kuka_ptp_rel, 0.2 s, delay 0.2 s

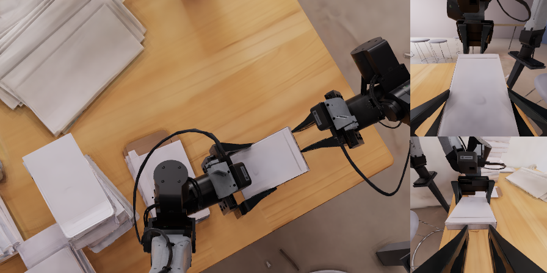R joints 1 97 52 -25 -63 -68, 315 -151 117, 13 90 -42, 99 -14 1, 35. L joints -31 126 59 43 64 20, 315 -59 81, -12 -98 -17, -99 12 2, 86. Camera 206 120 1264, 17 -11 -98, -52 -86 0

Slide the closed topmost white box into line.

R: PTP_REL {A1 0.10, A2 -0.06, A3 -0.18, A4 0.33, A5 -0.19, A6 0.30}
R: GRIP(34.6)
L: PTP_REL {A1 0.00, A2 0.00, A3 0.00, A4 0.00, A5 -0.05, A6 0.00}
L: GRIP(83.1)
